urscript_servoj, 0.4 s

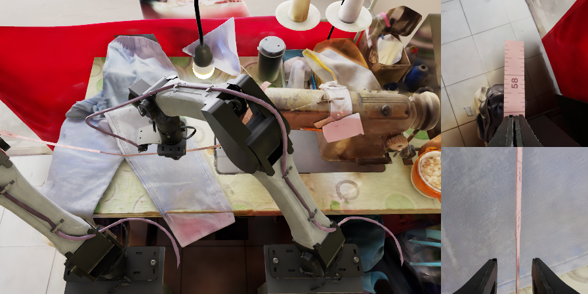R joints 48 134 99 -56 0 -41, 291 101 59, -1 -2 -100, 100 -2 -1, 23. L joints 52 124 112 -50 -4 -19, 318 648 222, 24 42 -88, 94 -33 10, 1. Camera -116 -2 835, 48 -2 -88, -2 -100 1
servoj([0.8390, 2.3385, 1.7246, -0.9771, 0.0022, -0.7109]) # right
rq_move(189) # right
servoj([0.9075, 2.1566, 1.9603, -0.8790, -0.0733, -0.3301]) # left
rq_move(251) # left

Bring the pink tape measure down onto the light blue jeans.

servoj([0.8390, 2.3385, 1.7246, -0.9766, 0.0058, -0.7109]) # right
rq_move(214) # right
rq_move(255) # left
